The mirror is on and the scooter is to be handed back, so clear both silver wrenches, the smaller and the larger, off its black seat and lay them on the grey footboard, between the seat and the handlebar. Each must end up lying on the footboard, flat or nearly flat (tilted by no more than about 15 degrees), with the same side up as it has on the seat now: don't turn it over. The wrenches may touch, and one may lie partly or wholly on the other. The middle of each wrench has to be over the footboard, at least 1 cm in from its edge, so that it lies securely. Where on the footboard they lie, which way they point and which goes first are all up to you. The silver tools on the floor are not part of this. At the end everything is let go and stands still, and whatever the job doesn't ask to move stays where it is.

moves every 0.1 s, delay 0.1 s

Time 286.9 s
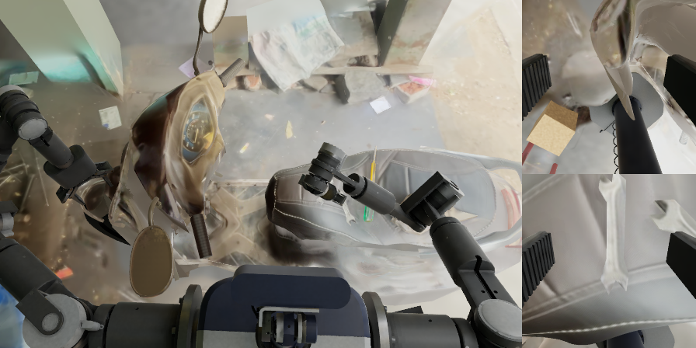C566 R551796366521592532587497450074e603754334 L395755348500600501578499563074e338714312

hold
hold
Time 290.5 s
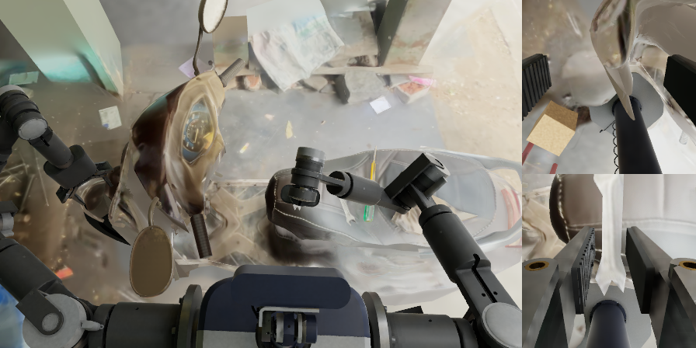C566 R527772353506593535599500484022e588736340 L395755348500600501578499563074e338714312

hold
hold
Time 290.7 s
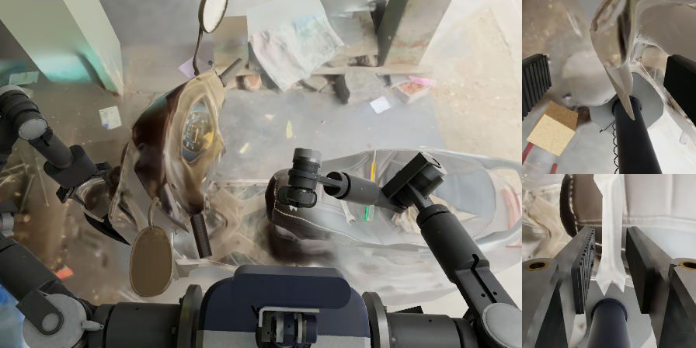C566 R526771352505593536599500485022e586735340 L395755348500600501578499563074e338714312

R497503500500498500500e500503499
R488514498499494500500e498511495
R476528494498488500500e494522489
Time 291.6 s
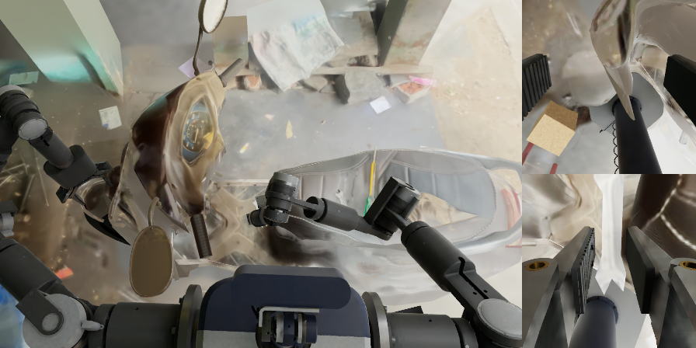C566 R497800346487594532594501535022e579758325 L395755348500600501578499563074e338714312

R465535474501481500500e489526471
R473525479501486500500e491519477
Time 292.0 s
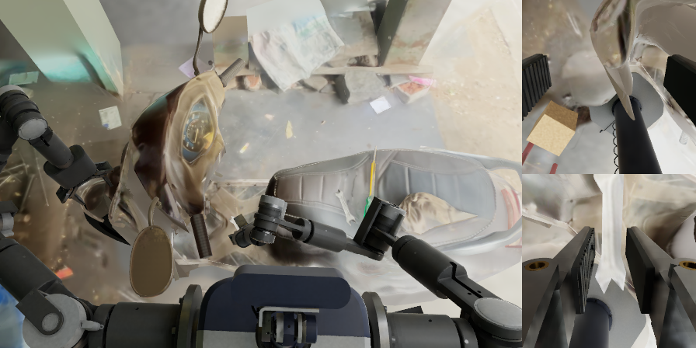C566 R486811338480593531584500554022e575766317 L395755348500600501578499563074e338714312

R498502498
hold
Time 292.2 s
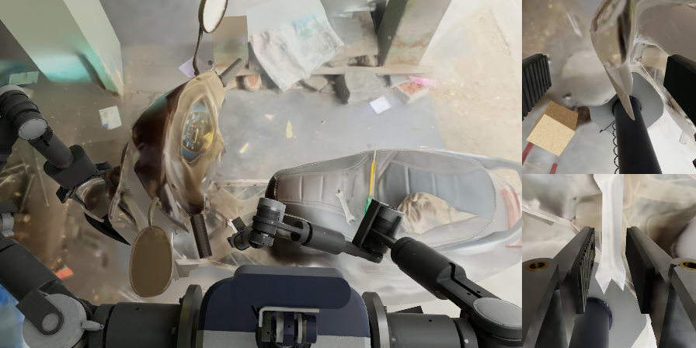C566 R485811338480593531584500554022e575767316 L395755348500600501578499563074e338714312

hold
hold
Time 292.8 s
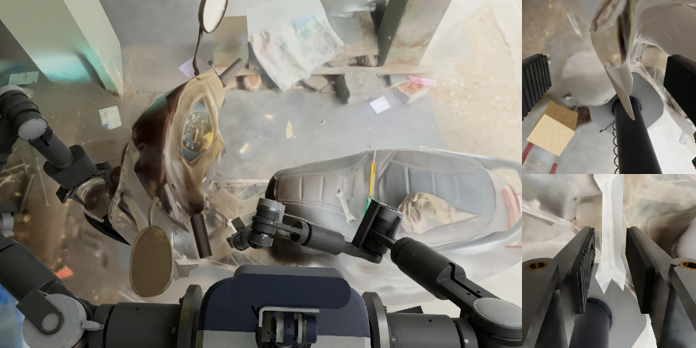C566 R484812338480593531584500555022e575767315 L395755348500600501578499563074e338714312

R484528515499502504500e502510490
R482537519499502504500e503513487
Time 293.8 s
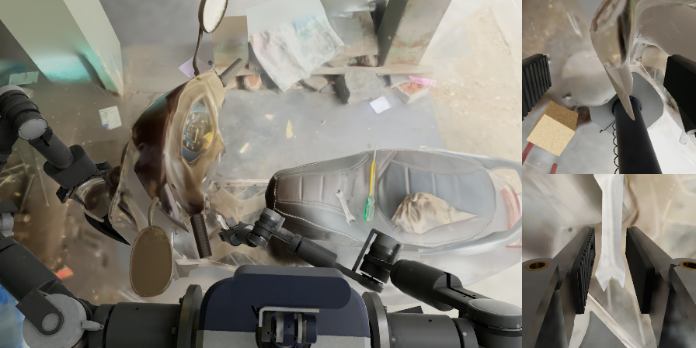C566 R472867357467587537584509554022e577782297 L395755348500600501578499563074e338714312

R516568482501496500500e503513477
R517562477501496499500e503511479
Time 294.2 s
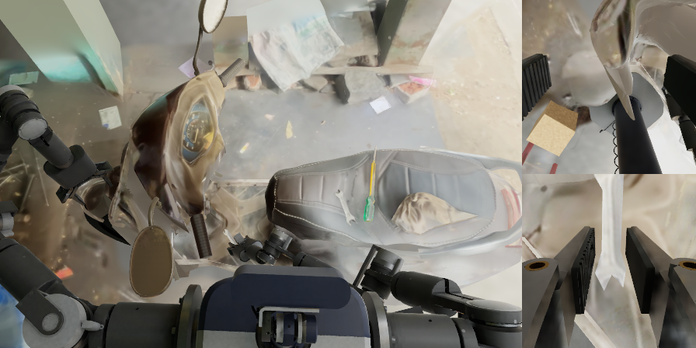C566 R478892350464586537580508560022e578786288 L395755348500600501578499563074e338714312

R510531480500497500500e502505489
R507519487e501503493
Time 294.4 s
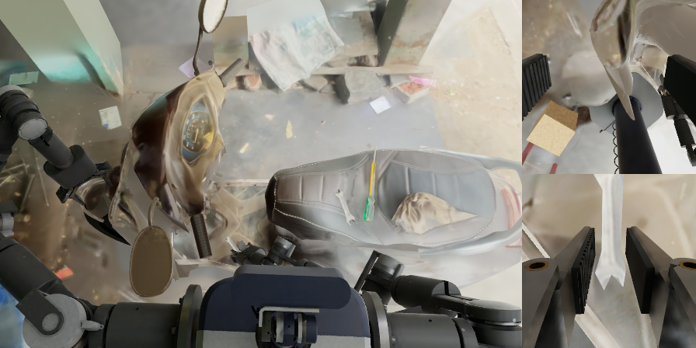C566 R480899345463586536578508562022e578787286 L395755348500600501578499563074e338714312

R503507495e500501497
hold
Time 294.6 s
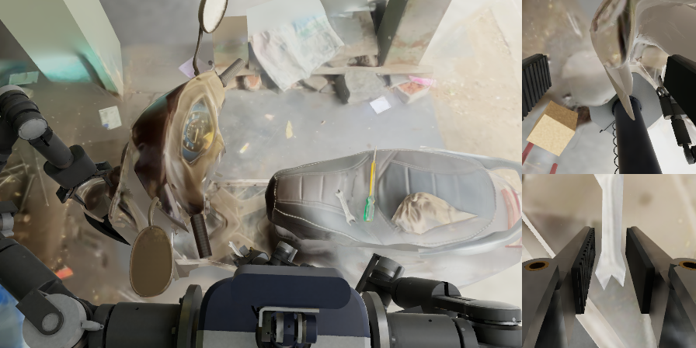C566 R481901344464586536578507562022e578788285 L395755348500600501578499563074e338714312

hold
hold
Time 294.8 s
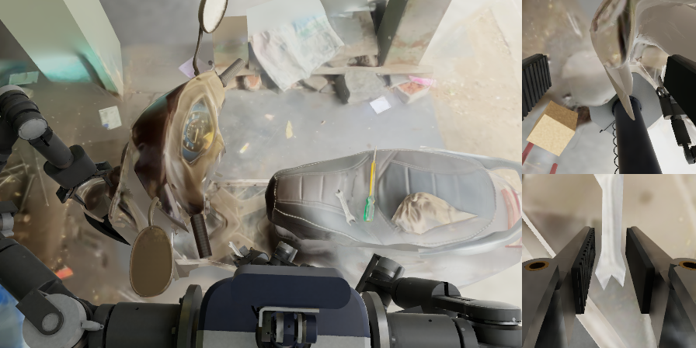C566 R481901344464586536578507562022e578788285 L395755348500600501578499563074e338714312

hold
R500501500
R500502500
R500502500
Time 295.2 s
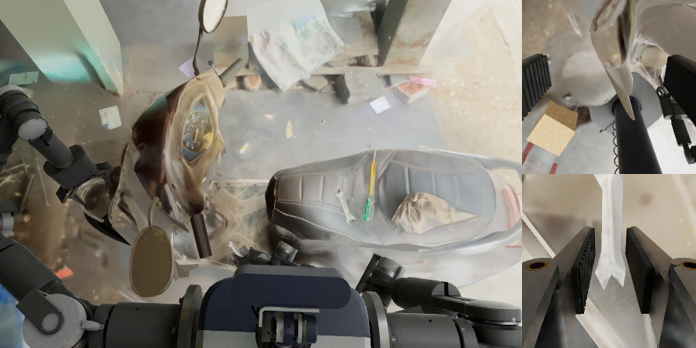C566 R481901344463586536578507562022e578788285 L395755348500600501578499563074e338714312

R500502500
R500503500
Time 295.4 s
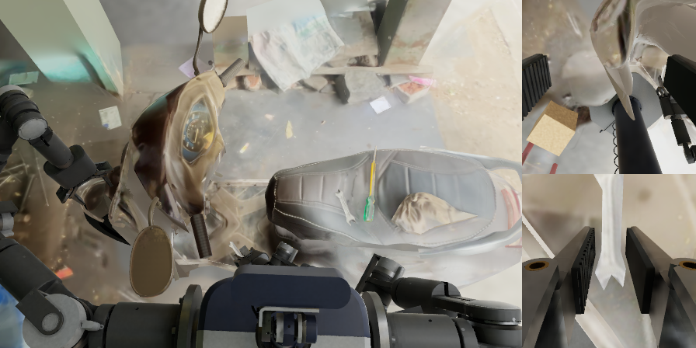C566 R482902344464586536578507562022e578788285 L395755348500600501578499563074e338714312

R500503500
R500502500
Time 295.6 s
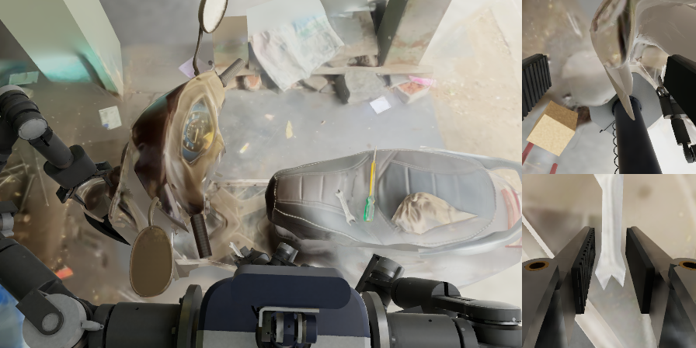C566 R482903344464586536578507562022e577788285 L395755348500600501578499563074e338714312

R500502500
R500502500
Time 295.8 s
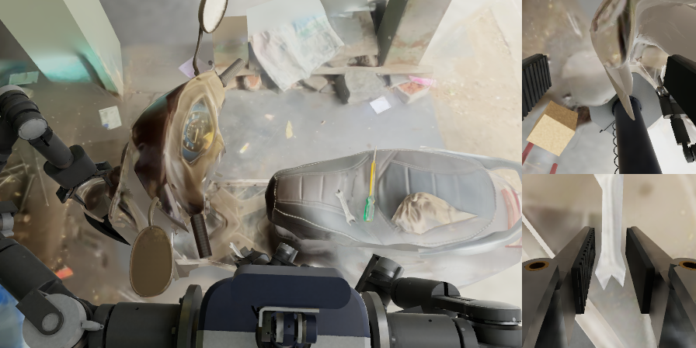C566 R482903344464586536578508562022e577788285 L395755348500600501578499563074e338714312

R500502500
R500502500
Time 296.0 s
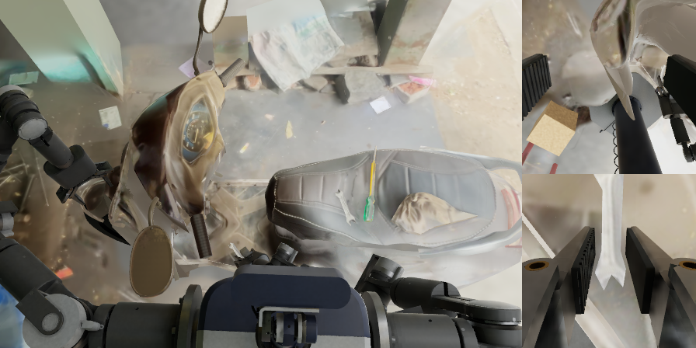C566 R482904343464586536578508562022e577787285 L395755348500600501578499563074e338714312

R500503500
R500503500
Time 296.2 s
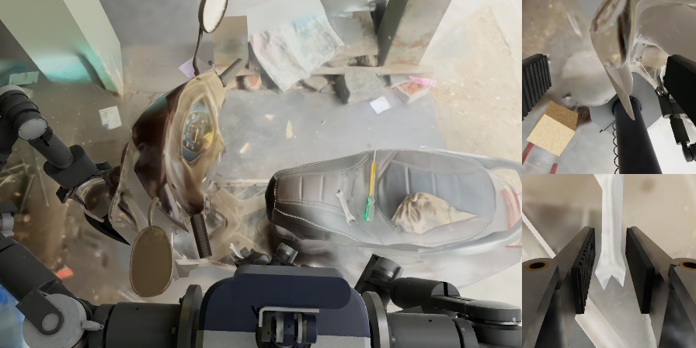C566 R482904343464586536578508562022e576787285 L395755348500600501578499563074e338714312

R499502500
R500502500
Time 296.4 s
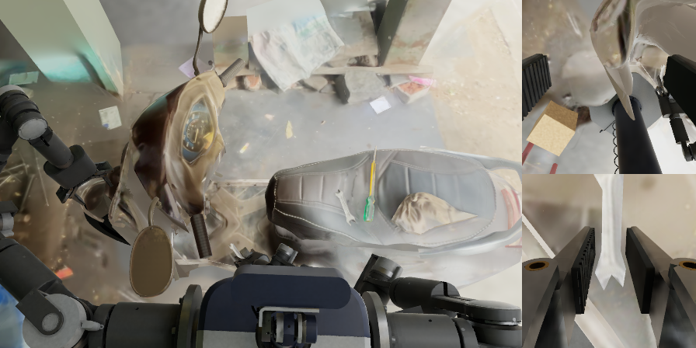C566 R481905343464586536578507562022e576787285 L395755348500600501578499563074e338714312

R500500500
hold
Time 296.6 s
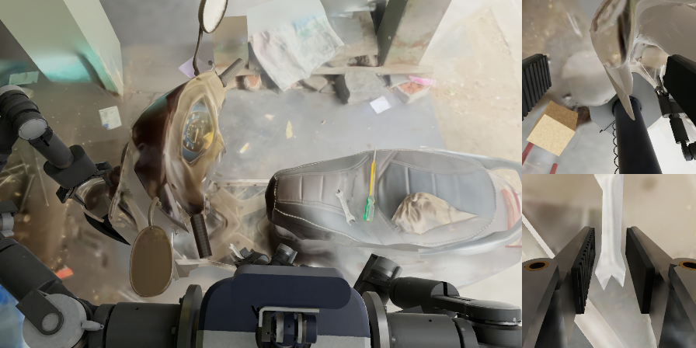C566 R481905343464586536578507562022e576787285 L395755348500600501578499563074e338714312

hold
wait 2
R500501500500500500523
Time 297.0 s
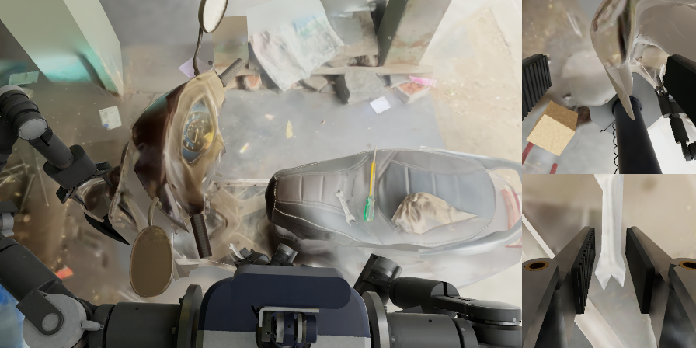C566 R481905343464586536578508562022e576787285 L395755348500600501578499563074e338714312

R500501500500500500523
R501500500500500500518
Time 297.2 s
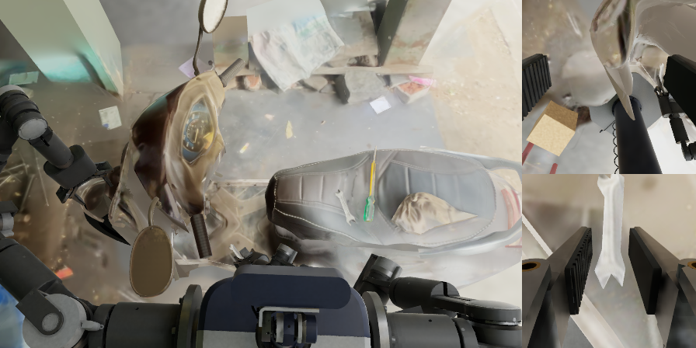C566 R481905343464586536578507562033e576787285 L395755348500600501578499563074e338714312

R500500500500500500505
hold
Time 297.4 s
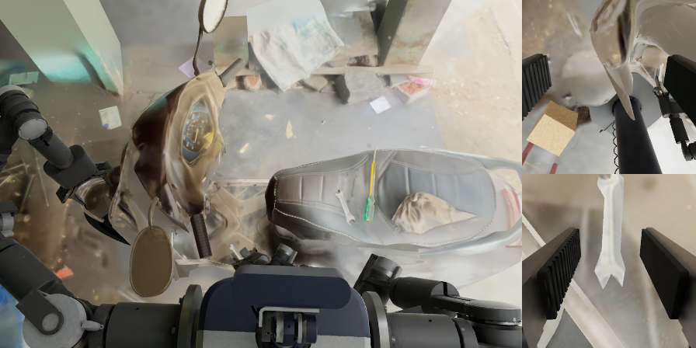C566 R481905343464586536578508562042e576787285 L395755348500600501578499563074e338714312

hold
hold
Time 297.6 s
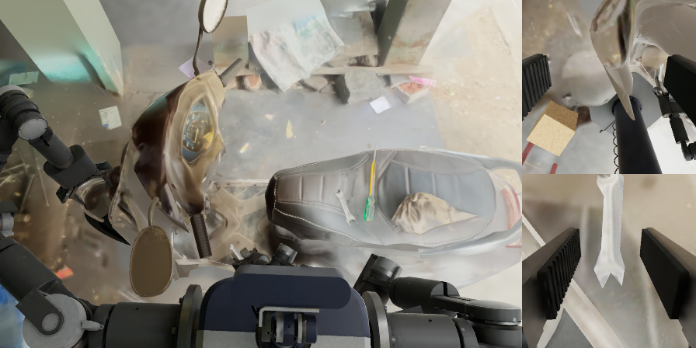C566 R482905343464586536578507562042e576787285 L395755348500600501578499563074e338714312

R500489500
R500479500
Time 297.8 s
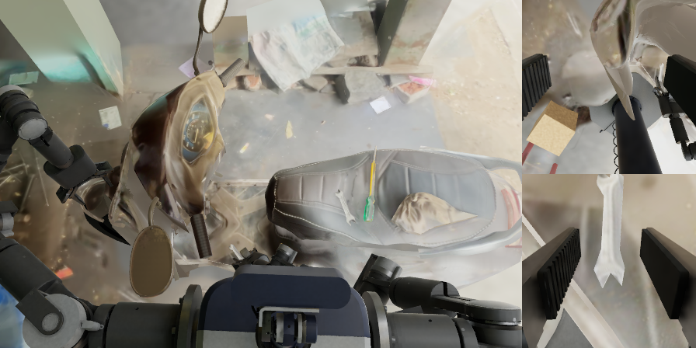C566 R481904344464586536578507562042e576787285 L395755348500600501578499563074e338714312

R503462499500501499500
R507450496499501498500
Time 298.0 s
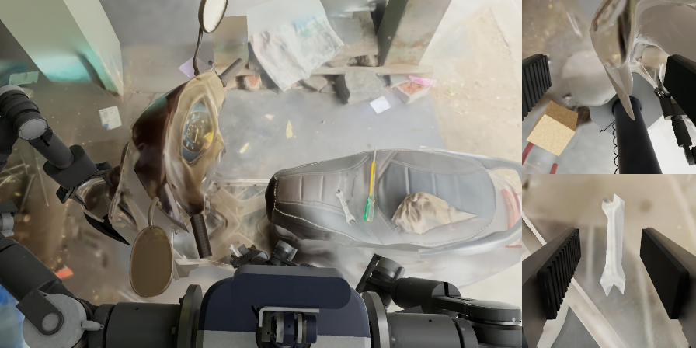C566 R482895344465587536579507561042e581789284 L395755348500600501578499563074e338714312

R508444495499502497500
R511445495499503496500
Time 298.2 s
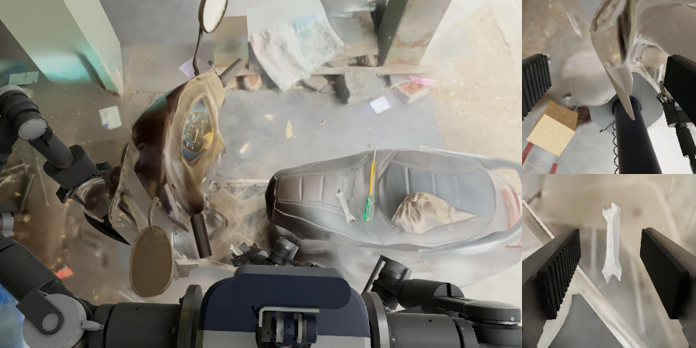C566 R483884343468588535580506559042e585790284 L395755348500600501578499563074e338714312

R510445495499502496500
R510445495499502496500
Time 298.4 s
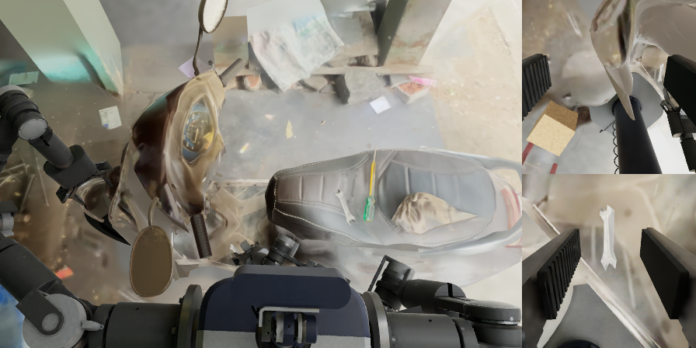C566 R485875341471589534581504558042e586791284 L395755348500600501578499563074e338714312

R508444497499503497500
R506443499499503497500
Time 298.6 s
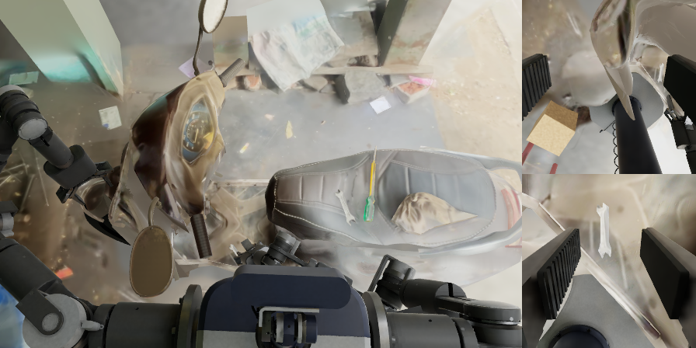C566 R489862339476591533583501556042e586791285 L395755348500600501578499563074e338714312

R504442500499503498500e491490519
R501441501499503499500e489488522
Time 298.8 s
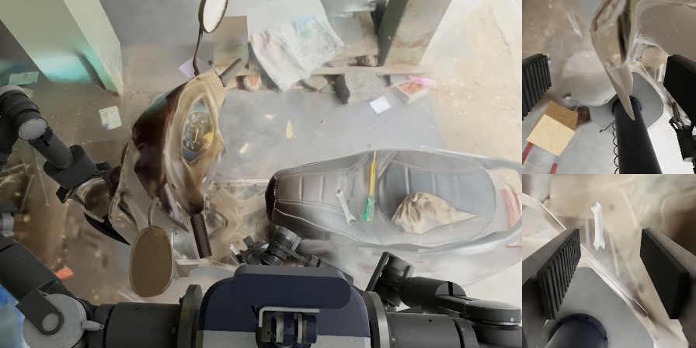C566 R491851338479592532584501553042e585789288 L395755348500600501578499563074e338714312

R502441504499502499500
R501441504499502500500
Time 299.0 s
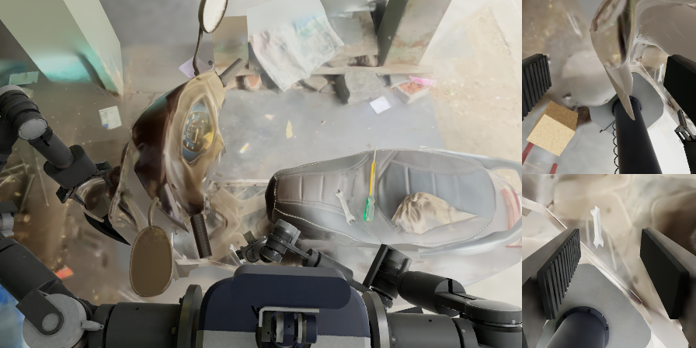C566 R492842338480593532585500553042e583787291 L395755348500600501578499563074e338714312

R507442506499503500500
R512444507498503499500e491479531
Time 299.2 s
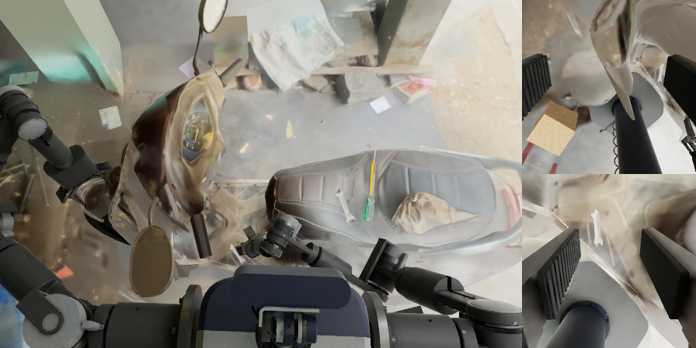C566 R493830339482593531586500551042e580784295 L395755348500600501578499563074e338714312

R519447511498503499500e498478537
R525449517500503499500
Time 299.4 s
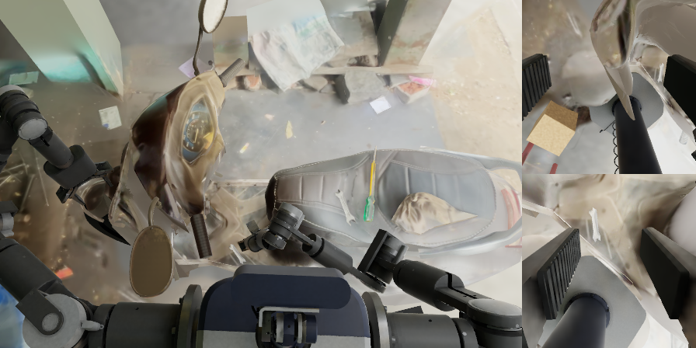C566 R498816339484594528587500549042e579779303 L395755348500600501578499563074e338714312

R532456518500503500500
R537460518499503500500e517481534
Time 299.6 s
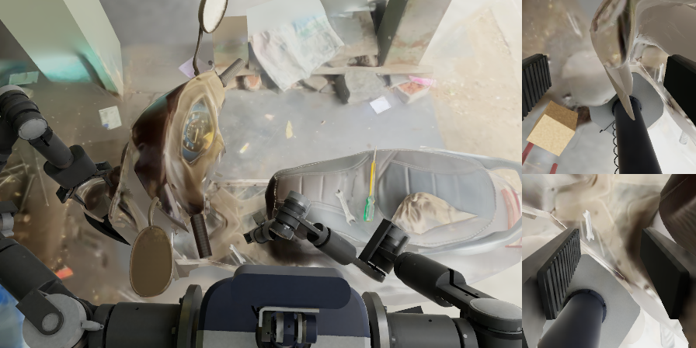C566 R502809341484595528588501548042e579776307 L395755348500600501578499563074e338714312

R542465519498504499500e524479537
R545467524500504498500
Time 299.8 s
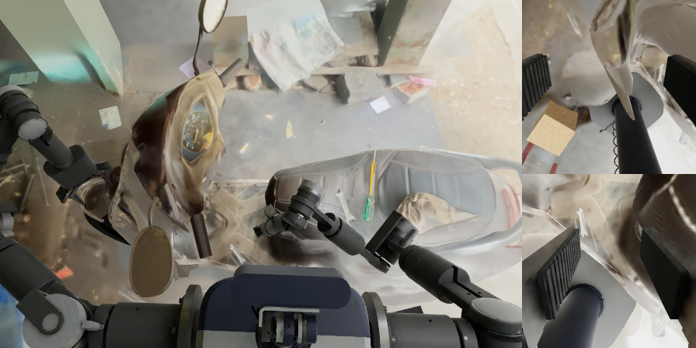C566 R512800344485595526589501545043e584772315 L395755348500600501578499563074e338714312

R546469522499504499500
R546469520499503499500e553456551
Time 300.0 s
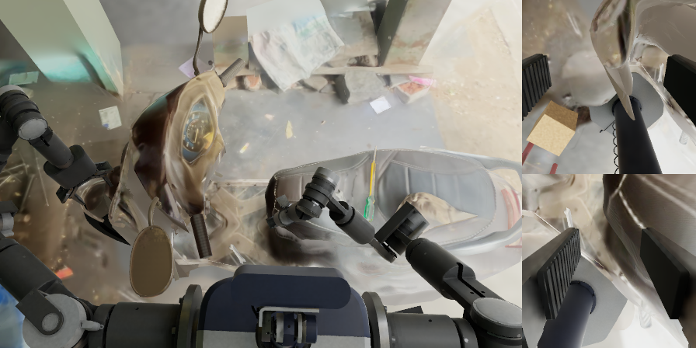C566 R521793347486596525590502543043e591766323 L395755348500600501578499563074e338714312

R548468524500504498500e563441555
R551468527500504497500
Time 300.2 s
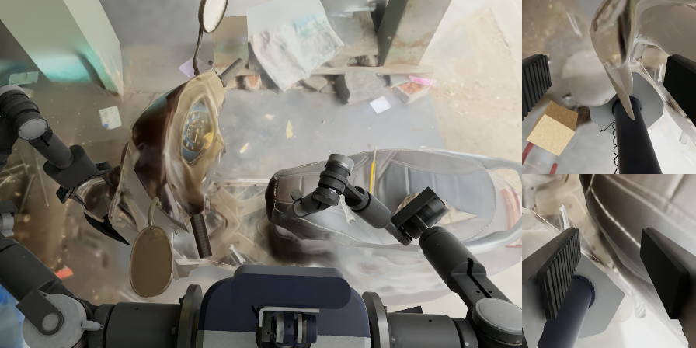C566 R530787350487596523591503541043e602757332 L395755348500600501578499563074e338714312

R551468526500504498500
R548469523500504499500e554453520
